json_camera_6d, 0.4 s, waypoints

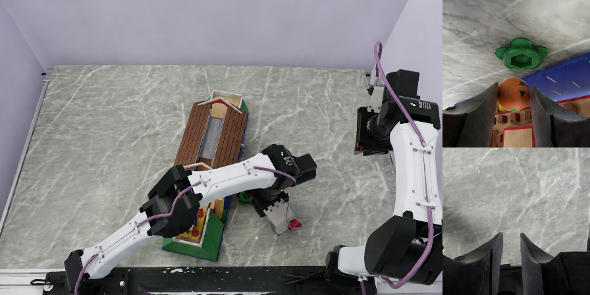R 342 4 898, 2 12 99, 99 12 -4, 19. L 85 115 1019, -13 38 92, -83 46 -31, 36. Camera 974, 3 -52 -85
{"right": {"position": [0.342, 0.004, 0.898], "rotation": [0.128, -0.985, 0.117, 0.992, 0.125, -0.037], "gripper": 0.019}, "left": {"position": [0.085, 0.115, 1.019], "rotation": [0.539, 0.803, -0.256, -0.833, 0.461, -0.307], "gripper": 0.036}}

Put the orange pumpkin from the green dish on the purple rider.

{"right": {"position": [0.342, 0.003, 0.898], "rotation": [0.128, -0.985, 0.116, 0.992, 0.125, -0.036], "gripper": 0.020}, "left": {"position": [0.082, 0.114, 1.009], "rotation": [0.526, 0.810, -0.259, -0.837, 0.440, -0.324], "gripper": 0.000}}
